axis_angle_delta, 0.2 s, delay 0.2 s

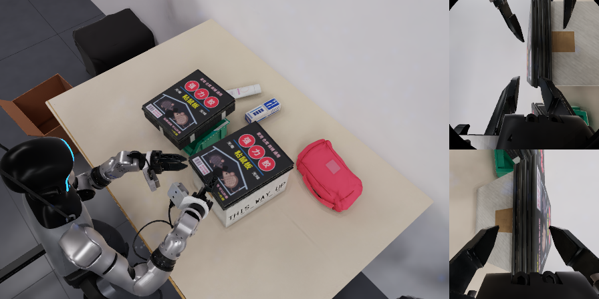R 357 -131 157, 73 54 -42, 50 -1 87, 81. L 337 -28 178, 81 -59 -1, -1 2 -100, 33. Camera 90 -581 1151, 32 45 -84, 82 -58 0

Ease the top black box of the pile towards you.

right position: 0.1 -0.7 0.1; rotation: 0.15 0.25 -0.96 0.8; gripper: 8.2
left position: -0.1 -0.8 0.1; rotation: -0.50 -0.05 -0.86 1.5; gripper: 3.3
